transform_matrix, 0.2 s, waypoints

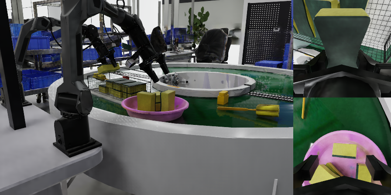R 368 -289 168, 32 -42 -85, -92 -35 -17, 85. L 477 199 142, 35 -35 -87, 1 93 -37, 50. Camera -315 -960 327, 65 72 -25, 74 -67 0
right matrix: 0.225 -0.922 0.316 0.368 -0.841 -0.348 -0.415 -0.289 0.493 -0.172 -0.853 0.168; gripper: 0.085
left matrix: -0.939 0.009 0.345 0.477 -0.120 0.929 -0.351 0.199 -0.324 -0.370 -0.871 0.142; gripper: 0.050

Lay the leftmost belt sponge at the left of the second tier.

right matrix: 0.225 -0.920 0.320 0.378 -0.836 -0.351 -0.421 -0.308 0.500 -0.173 -0.848 0.098
left matrix: -0.939 0.005 0.344 0.477 -0.118 0.934 -0.337 0.199 -0.323 -0.357 -0.876 0.112; gripper: 0.036
